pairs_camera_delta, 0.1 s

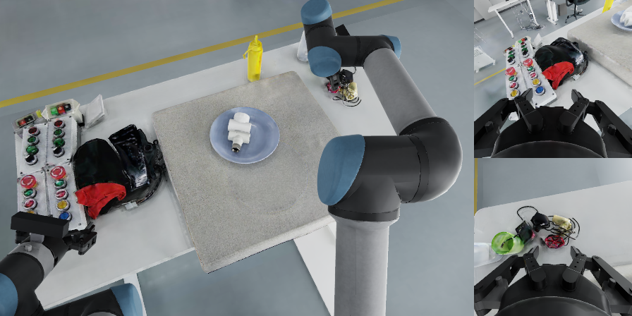R 307 -260 1076, 37 40 84, 22 84 -50, 71. L -383 150 754, -6 -24 97, 97 21 11, 85. Camera 845, 0 -53 -85

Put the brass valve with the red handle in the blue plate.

R: position x=+14 y=+10 z=+24 rotation rx=-0.1 ry=-3.9 rz=+3.8 grip=+1 | L: position x=+0 y=+0 z=+0 rotation rx=+0.0 ry=+0.0 rz=+0.0 grip=-1
